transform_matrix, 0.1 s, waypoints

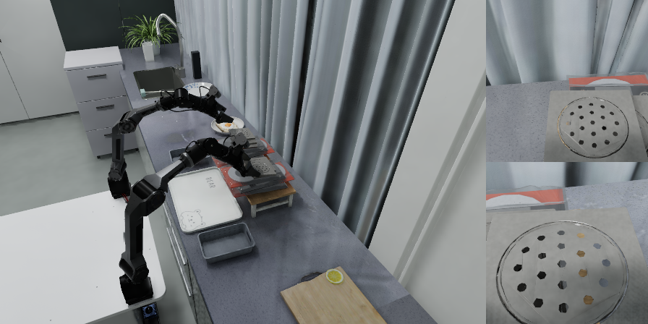R 491 -164 241, 79 -7 -60, -7 -100 3, 100. L 513 169 295, 86 -2 -50, -3 -100 -1, 104. Camera 84 -1063 977, 31 75 -59, 92 -38 0
right matrix: 0.602 -0.073 0.795 0.491 -0.023 -0.997 -0.075 -0.164 0.798 0.027 -0.602 0.241; gripper: 0.100
left matrix: 0.504 -0.031 0.863 0.513 -0.023 -0.999 -0.022 0.169 0.864 -0.008 -0.504 0.295; gripper: 0.104

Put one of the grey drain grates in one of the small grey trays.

right matrix: 0.608 -0.055 0.792 0.463 -0.021 -0.998 -0.053 -0.207 0.794 0.015 -0.608 0.241; gripper: 0.086
left matrix: 0.508 -0.030 0.861 0.513 -0.025 -0.999 -0.020 0.169 0.861 -0.011 -0.508 0.296
